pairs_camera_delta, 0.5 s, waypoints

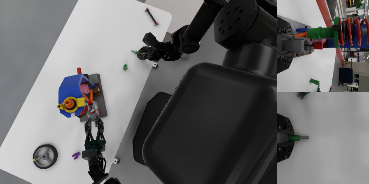R 5 -226 1000, -60 -15 78, 44 -88 17, 15. L -220 129 847, -17 -87 45, 98 -17 5, 26. Camera 958, 0 -18 -98

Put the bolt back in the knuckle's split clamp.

R: rotation rx=+0.0 ry=+0.1 rz=-0.1 grip=-15 | L: position x=-21 y=+1 z=+0 rotation rx=-0.2 ry=-0.2 rz=+0.1 grip=-26
